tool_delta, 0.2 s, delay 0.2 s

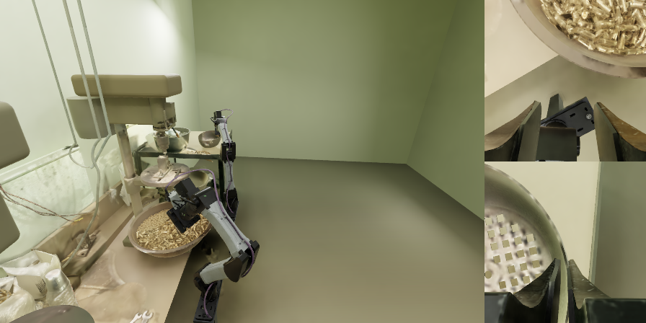R -175 517 1731, -4 50 87, 100 5 2, 6. L -243 615 743, -55 72 42, 56 -5 82, 44. Camera 926, 0 39 92, 100 0 0

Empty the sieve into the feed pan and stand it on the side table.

R478513545488485527494 L500500500500500500501
